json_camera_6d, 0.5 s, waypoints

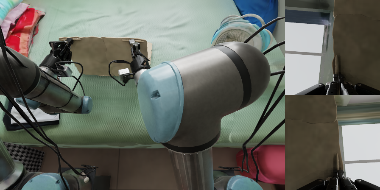R -44 -223 682, -26 -85 45, 2 -47 -88, 4. L -325 -238 706, 29 -85 44, 9 48 87, 5. Camera 802, -3 -44 -90
{"right": {"position": [-0.044, -0.223, 0.682], "rotation": [-0.965, 0.219, -0.144, 0.025, -0.472, -0.881], "gripper": 0.004}, "left": {"position": [-0.325, -0.238, 0.706], "rotation": [0.954, 0.211, -0.213, 0.089, 0.479, 0.873], "gripper": 0.005}}

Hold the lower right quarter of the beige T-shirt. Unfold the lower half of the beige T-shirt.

{"right": {"position": [-0.046, -0.194, 0.674], "rotation": [-0.964, 0.241, -0.113, 0.015, -0.376, -0.927], "gripper": 0.000}, "left": {"position": [-0.328, -0.210, 0.696], "rotation": [0.953, 0.224, -0.202, 0.105, 0.381, 0.918], "gripper": 0.000}}
